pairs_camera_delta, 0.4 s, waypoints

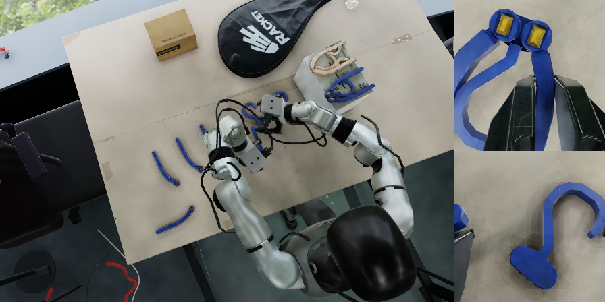R 96 -103 939, -74 2 67, 15 -97 20, 76. L 58 33 888, 28 51 82, -78 61 -12, 10. Camera 942, 0 -18 -98

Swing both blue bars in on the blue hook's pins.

R: position x=-6 y=-2 z=-7 rotation rx=+1.0 ry=-0.7 rz=-0.6 grip=+1 | L: position x=-5 y=-5 z=-1 rotation rx=+0.1 ry=-1.0 rz=+0.4 grip=-10
